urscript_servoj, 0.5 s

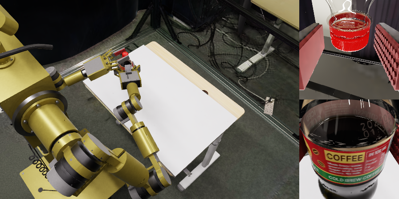R joints -69 70 -161 118 0 -38 -151, 480 16 280, 47 81 -34, 86 -51 -1, 62. L joints -66 -104 152 -113 -69 -27 -73, 477 13 359, 91 -33 25, 34 94 0, 44. Camera -60 -743 1263, 40 43 -81, 74 -67 1
servoj([-1.2073, 1.2180, -2.8092, 2.0537, -0.0032, -0.6590, -2.6423]) # right
rq_move(65) # right
servoj([-1.1595, -1.8096, 2.6477, -1.9801, -1.2124, -0.4700, -1.2674]) # left
rq_move(119) # left

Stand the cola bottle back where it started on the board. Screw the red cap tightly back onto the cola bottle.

servoj([-1.2034, 1.2132, -2.8160, 2.0502, -0.0091, -0.6537, -2.6349]) # right
rq_move(189) # right
servoj([-1.1774, -1.7923, 2.6594, -1.9788, -1.2237, -0.4898, -1.2595]) # left
rq_move(116) # left
